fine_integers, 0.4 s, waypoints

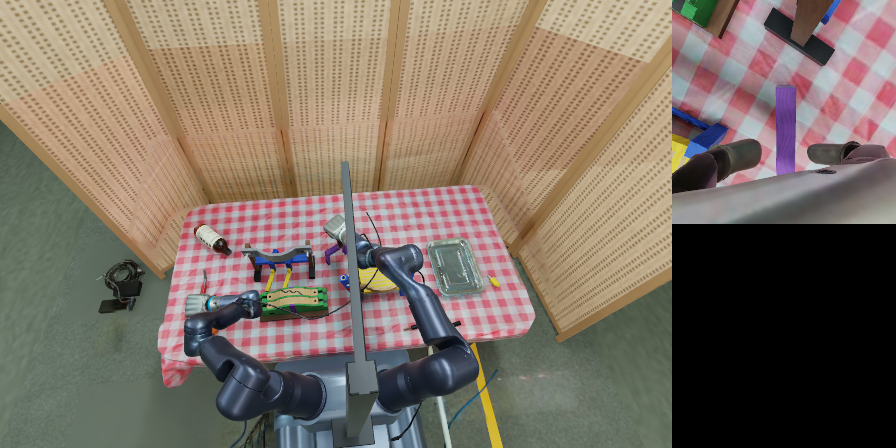R 550 -1 142, -7 14 -99, 86 51 1, 36, tips -11 90 121, -27 120 149, -30 76 98, -43 78 82, -58 81 72. L 395 501 53, 61 3 -79, -1 100 3, 41, tips -2 88 123, 15 120 149, 17 78 90, 32 83 76, 51 85 69. Camera -151 23 1282, 56 -2 -83, -7 -100 -2
55011,-96,14210,-14862,-26173,-1307,3554,-1105,9027,12137,-2721,11976,14862,-2968,7642,9773,-4289,7832,8155,-5843,8116,7217,39486,50136,5290,-26,24813,361,4081,-230,8784,12315,1514,11974,14864,1682,7831,9043,3180,8336,7585,5054,8546,6854

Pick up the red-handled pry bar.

54997,-87,14205,-14863,-26164,-1316,4042,-1092,9061,12083,-2721,11974,14861,-2968,7642,9773,-4289,7832,8156,-5838,8116,7205,39738,52894,3833,1199,25384,2068,3776,-230,8780,12321,1514,11979,14865,1682,7831,9042,3180,8336,7584,5053,8546,6854
